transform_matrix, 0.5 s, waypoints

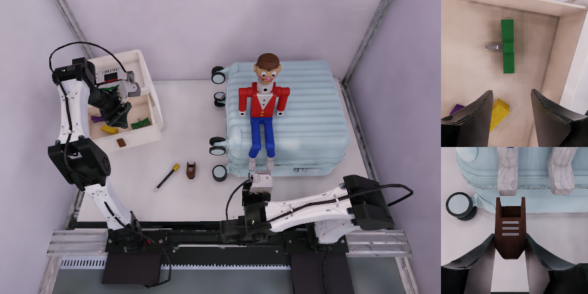R 139 -97 168, 95 0 -30, 0 -100 0, 31. L 366 348 235, 23 -44 -87, -89 -45 -1, 41. Camera -198 -24 971, 52 4 -85, 1 -100 -4
right matrix: 0.300 0.002 0.954 0.139 0.002 -1.000 0.002 -0.097 0.954 0.001 -0.300 0.168; gripper: 0.031
left matrix: 0.389 -0.892 0.229 0.366 -0.775 -0.451 -0.442 0.348 0.497 -0.006 -0.868 0.235; gripper: 0.041

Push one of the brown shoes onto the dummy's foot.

right matrix: 0.372 -0.006 0.928 0.139 -0.004 -1.000 -0.005 -0.091 0.928 -0.001 -0.372 0.178; gripper: 0.000
left matrix: 0.397 -0.890 0.224 0.366 -0.775 -0.456 -0.437 0.349 0.491 0.000 -0.871 0.234; gripper: 0.040
